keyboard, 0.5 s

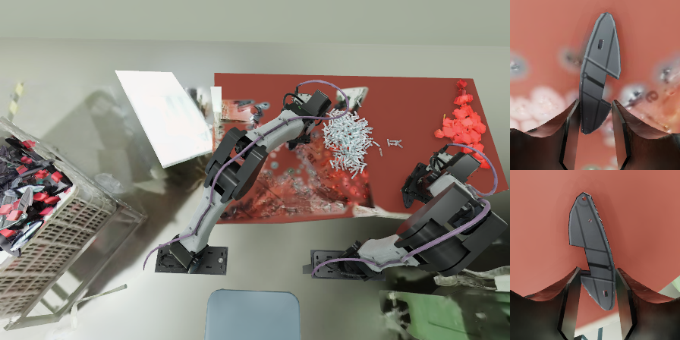R 496 836 253, 27 89 37, 83 -2 -55, 36. L 130 835 449, 4 89 46, 100 0 -9, 33. Camera 854, -1 93 37, 100 1 0

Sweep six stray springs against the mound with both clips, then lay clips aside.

R> x36 L> f4 x33
